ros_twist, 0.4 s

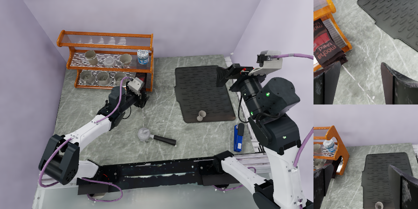R 257 -260 487, 100 6 -3, 5 -98 -17, 87. L 363 55 183, 71 -65 -28, -68 -74 -1, 63. Camera -100 17 957, 45 -3 -89, -7 -100 0

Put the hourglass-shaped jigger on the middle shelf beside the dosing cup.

right_twist: {linear: {x: 0.000, y: 0.000, z: 0.000}, angular: {x: 0.00, y: 0.00, z: 0.00}}
right_gripper: {position: 0.087}
left_twist: {linear: {x: -0.124, y: -0.251, z: -0.074}, angular: {x: 0.00, y: 0.01, z: -0.47}}
left_gripper: {position: 0.062}
